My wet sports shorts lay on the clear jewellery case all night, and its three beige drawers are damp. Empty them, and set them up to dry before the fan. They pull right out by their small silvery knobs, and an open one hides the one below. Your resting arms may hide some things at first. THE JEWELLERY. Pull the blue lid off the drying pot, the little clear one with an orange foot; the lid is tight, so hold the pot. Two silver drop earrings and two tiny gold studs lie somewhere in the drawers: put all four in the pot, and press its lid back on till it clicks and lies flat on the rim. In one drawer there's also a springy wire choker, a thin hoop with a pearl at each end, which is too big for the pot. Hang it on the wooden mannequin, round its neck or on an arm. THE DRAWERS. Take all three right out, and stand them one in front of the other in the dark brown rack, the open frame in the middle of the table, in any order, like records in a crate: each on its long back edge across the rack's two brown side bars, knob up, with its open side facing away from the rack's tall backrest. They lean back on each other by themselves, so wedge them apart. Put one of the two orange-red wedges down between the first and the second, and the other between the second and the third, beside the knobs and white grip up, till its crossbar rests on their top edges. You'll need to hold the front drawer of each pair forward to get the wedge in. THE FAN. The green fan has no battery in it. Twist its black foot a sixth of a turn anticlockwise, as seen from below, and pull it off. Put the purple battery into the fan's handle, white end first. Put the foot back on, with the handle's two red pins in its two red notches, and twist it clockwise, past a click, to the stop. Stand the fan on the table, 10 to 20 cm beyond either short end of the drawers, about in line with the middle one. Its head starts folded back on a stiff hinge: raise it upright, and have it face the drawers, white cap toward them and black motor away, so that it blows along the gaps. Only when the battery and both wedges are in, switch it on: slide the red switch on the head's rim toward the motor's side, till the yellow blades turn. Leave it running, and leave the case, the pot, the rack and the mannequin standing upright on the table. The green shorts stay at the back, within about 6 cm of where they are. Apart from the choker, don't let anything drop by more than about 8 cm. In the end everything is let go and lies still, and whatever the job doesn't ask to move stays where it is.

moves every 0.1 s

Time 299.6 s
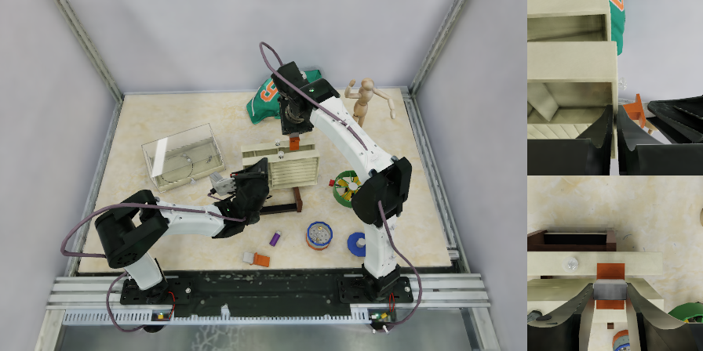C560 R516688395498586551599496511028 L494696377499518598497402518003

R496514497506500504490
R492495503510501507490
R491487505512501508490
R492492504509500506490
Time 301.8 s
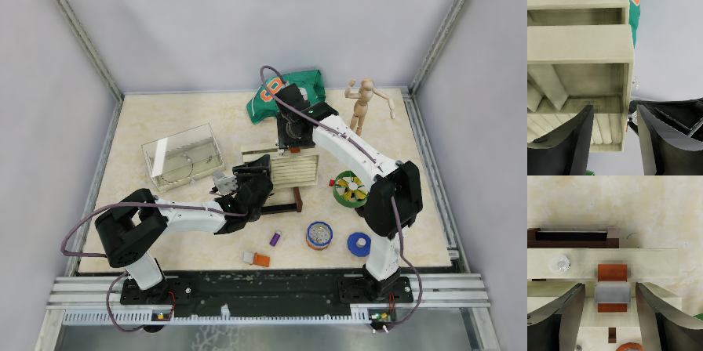C560 R516696392495583556599498510048 L495699378502526597498403526039

R498498500 L496493501
R499499499 L496493501
L496493501
L496493501
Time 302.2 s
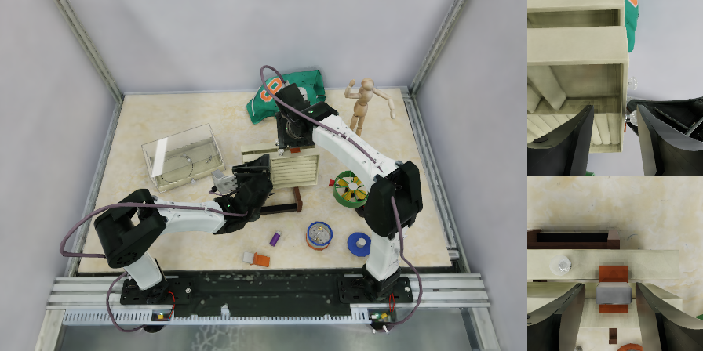C560 R516696393495582557599499510048 L495698378501525597498403525039

L497496501
L499498501
hold
hold
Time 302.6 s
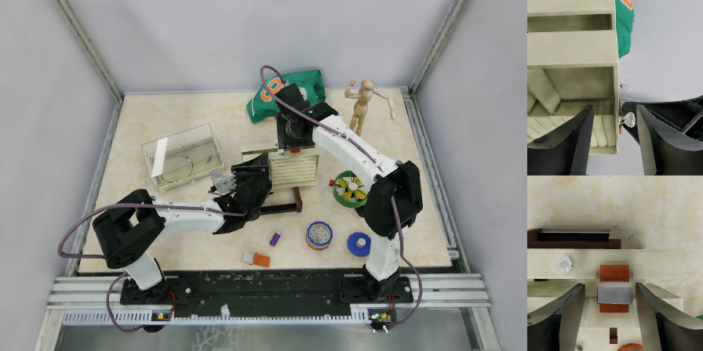C560 R515696392495582556599499511048 L494697378500524597498403524039

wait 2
L500502500
L500502499
L500502499
R501488499 L501501494
R502479499 L501499488
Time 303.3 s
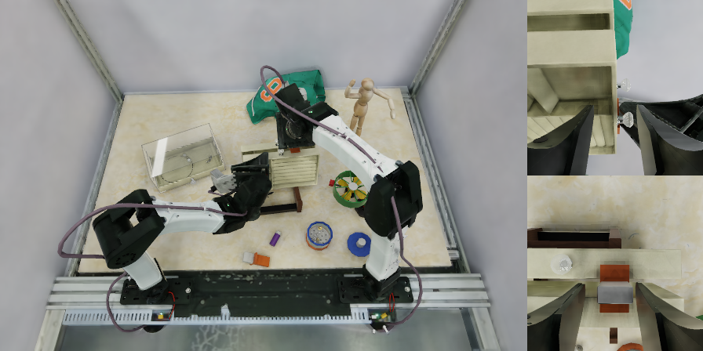C560 R515696392495583556599499511048 L494697378500523597497403523039

R504469495499500499500 L500499483499499501500
R506463493498500498500 L497498479499498502500
R502464495498499499500 L497497475499498505500
R498468496498498500500 L495498473499499508500
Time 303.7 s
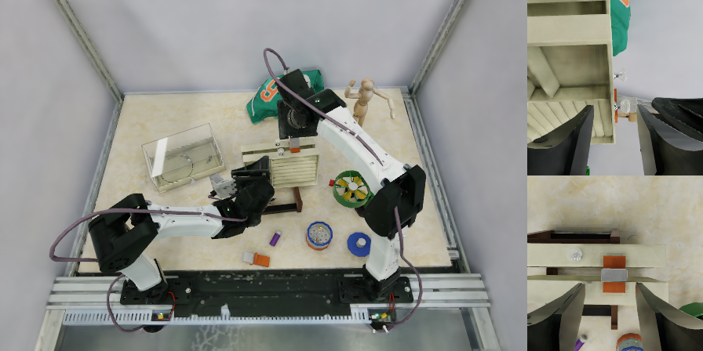C560 R515682392492580559599501511048 L495695373500523597498403523039

R476476501499491507490 L498499468498501513500
R456483505499484513490 L501500463497504516500
R436487514506478518478 L495504466496506526500
R423485523513476521485 L488506472496508535500
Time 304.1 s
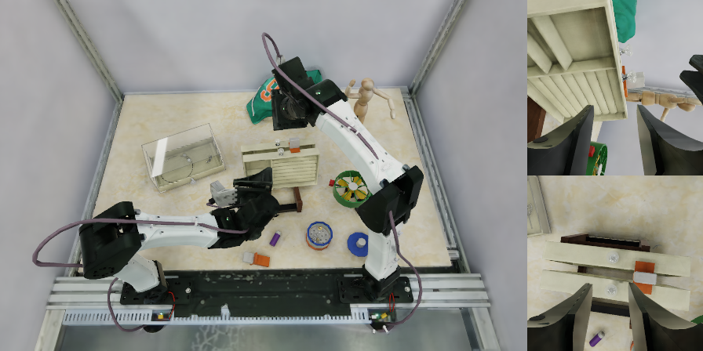C560 R504674394475576560596515522029 L496694363502524597513404524039

R417490526517475522476 L476512482495512547500
R416498526518476522485 L468518486494516557500
R416510524515476520480 L462523488492517560500
R416514523513475520490 L460527490491518560500
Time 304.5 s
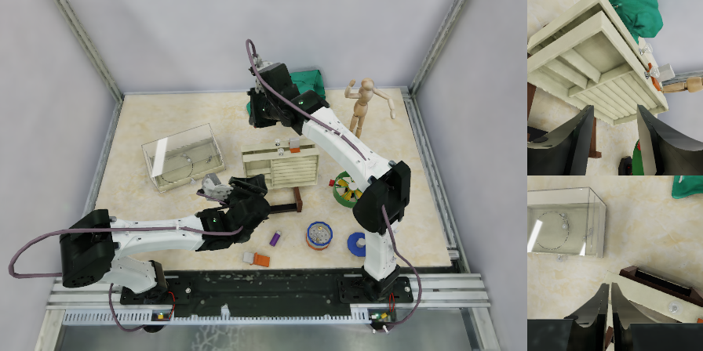C560 R482674398448561560585529544002 L487694359501527596555419522039

R416511524514475521500 L459528493490517558500
R418510523515475522500 L458528494490518557500
R424513521516478520500 L457527496489518555500
R429516519515480519500 L455527499488518554500
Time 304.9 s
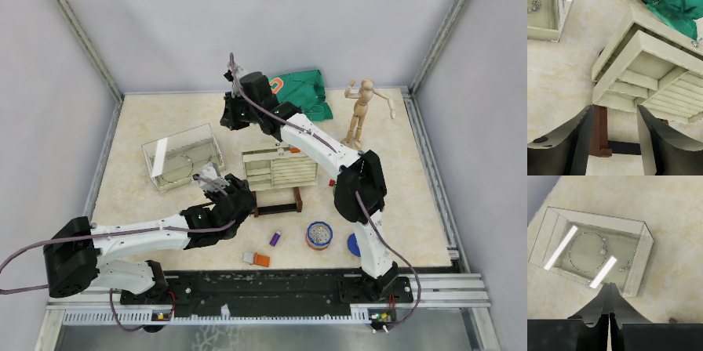C560 R460682403427545552568539562000 L474699360498533594588457517039

R442513517514484515500 L453532505485514546500
R453508516513488513500 L453536509483511539500
R470495514511492510500 L449546511473505532500
R482484511510495508500 L447552511465501527500
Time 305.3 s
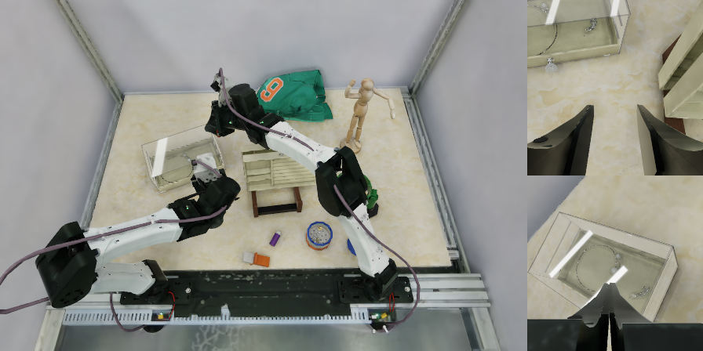C560 R449690406419536546558542570000 L457707365486545588598493519039

R489480508509496506500 L451553515461495513500
R492484507508497505500 L459549518462491499500
R493489506506498503500 L463537515473489490500
R494492506506498502500 L467528512484489487500
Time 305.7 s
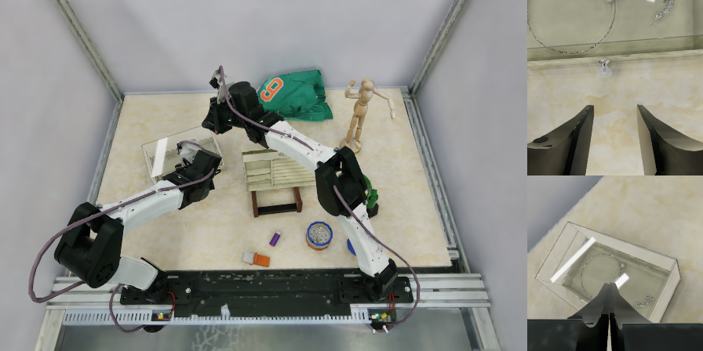C560 R447686407417531546556541572000 L439720373472568568594505535039

R495495505505498502500 L483517504491494490500
R497500503503499501500 L498511500494499493500
R499504501 L509508498496502496500
R500505501 L510507498496503497500
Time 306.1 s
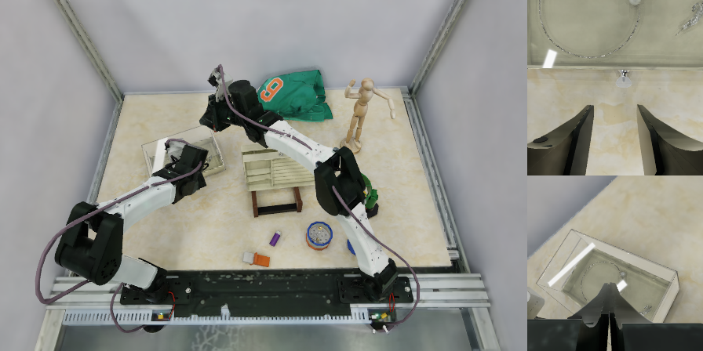C560 R446685408416528546554539575000 L434722374472572564592501539039

R501504500 L509507498497502498500
R501503500 L508506498497502498500
R501502500 L507504499498502498500
R501502500 L505502500
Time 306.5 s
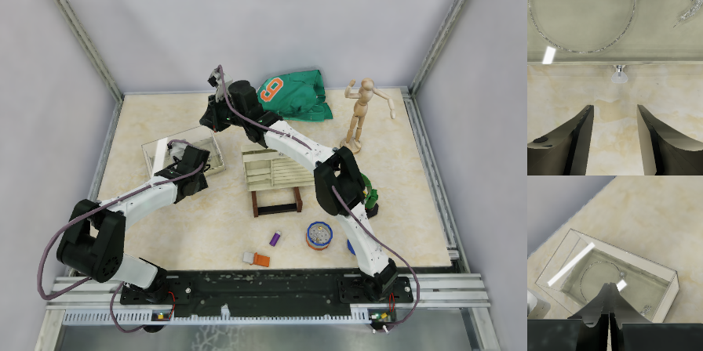C560 R446685408416528546554539575000 L436724373474574562593501537039

R501502500 L503500500
R501502500
R501502500
R501502500
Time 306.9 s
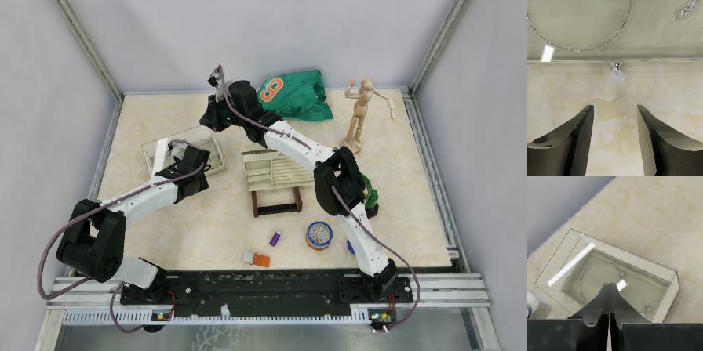C560 R446685408416528546554539575000 L436724373475574562593500537039

R501502500
R501502500
R501502500
R501502500
R501502500
R501502500
R501502500
R501502500
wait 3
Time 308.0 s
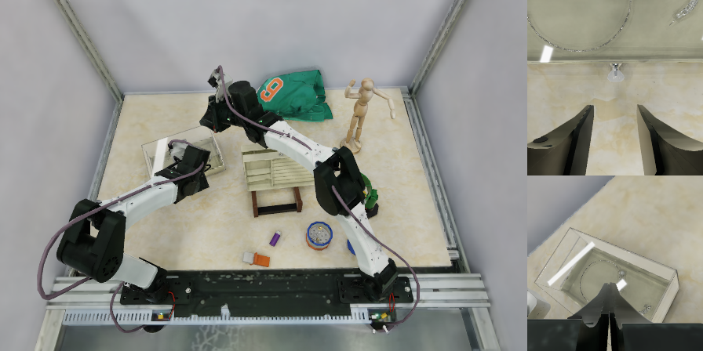C560 R446686408416529546554539575000 L436724373475574562593500537039

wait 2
L497505505
L496510510
L495513515500500500495
L497513519502500500495
L498508520503501499494
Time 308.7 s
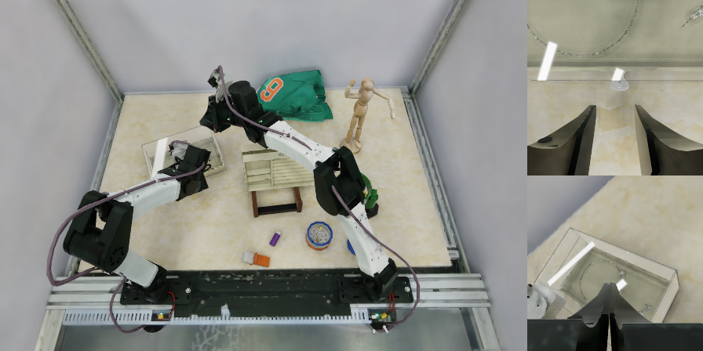C560 R446686408416529546554539575000 L435729375473575560592503538034

L501504519504502498495
L500502517504502498500
L499503515503501498500
L498505512
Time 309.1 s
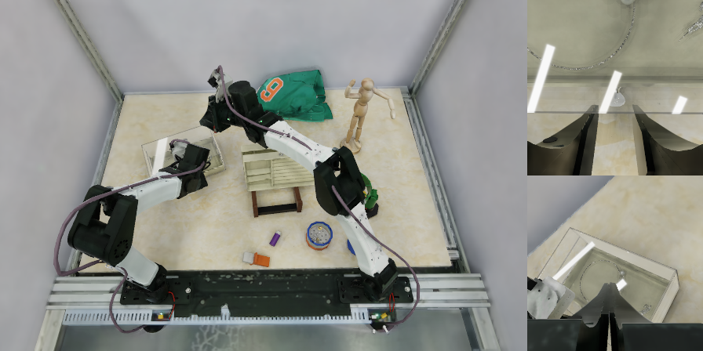C560 R446686408416529546554539575000 L435730378473575561592502538030

L498506511
L498505510502501499500
L499503508
L499502507
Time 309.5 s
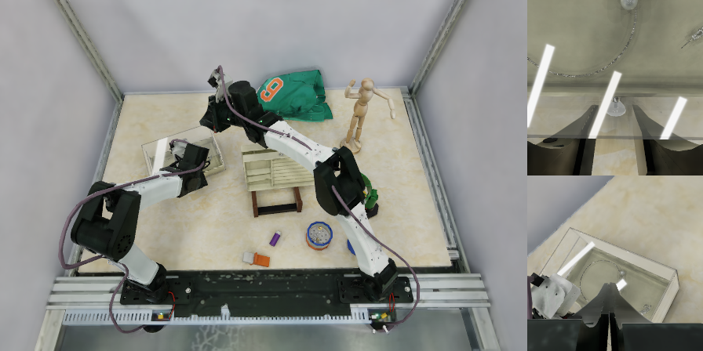C560 R446686408416529546554539575000 L434732380473575561592501539030

L500501506
L500501505
L500501505501501500495
L499500504501501500495
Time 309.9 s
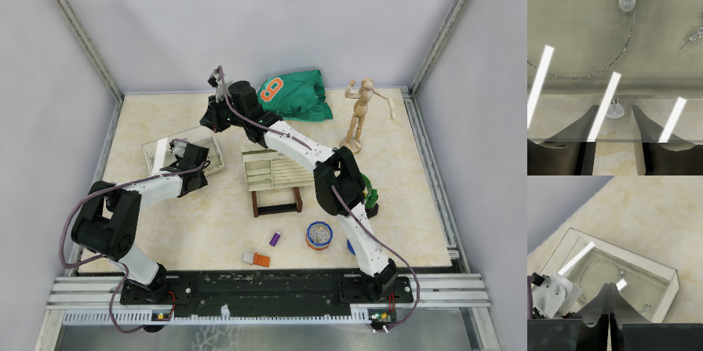C560 R446686408416529546554539575000 L434732380474575561592501538028

L499500504501501500494
L499500503501500500494
L499500503501500500494
L499500502501499500494
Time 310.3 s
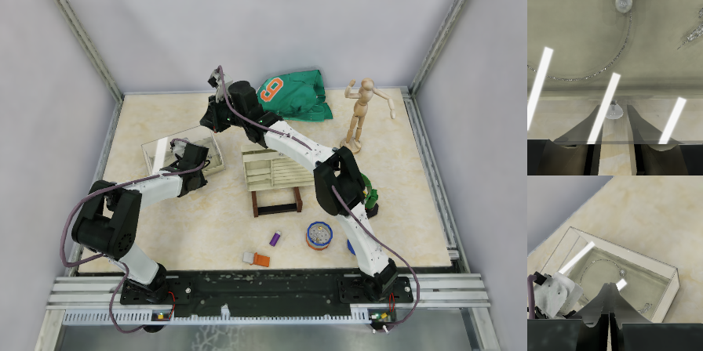C560 R446686407416529546554539574000 L434732381474574562593501537020

L499500501500499500494
L499500500500499500494
L500500500500499500494
L500500500500499500495
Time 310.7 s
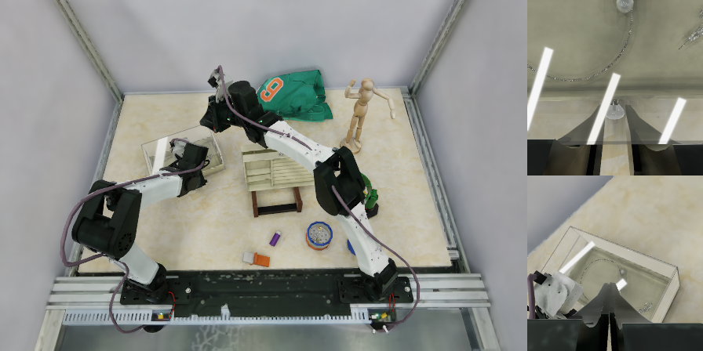C560 R446686407416529546554539574000 L434732381474574562593501537018

L499500500500500500495
L499500500500500500507
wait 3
R500500500500500500507 L498500504
L496500507
